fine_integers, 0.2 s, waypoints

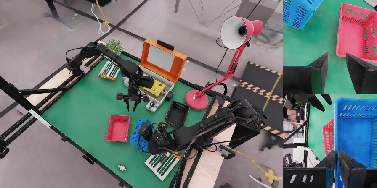R -147 -189 142, 9 84 -53, 16 -54 -83, 5. L -57 -55 102, -60 -26 -75, -58 80 18, 26. Camera -389 -344 914, 46 31 -83, 55 -83 0
-14691,-18852,14190,-21370,-1162,-1875,490,-5662,-5543,10193,8260,-22793,578,2568

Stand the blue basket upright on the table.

-14518,-18411,14550,-21796,-1601,-1989,0,-3720,-4817,10622,9033,-22824,741,2598
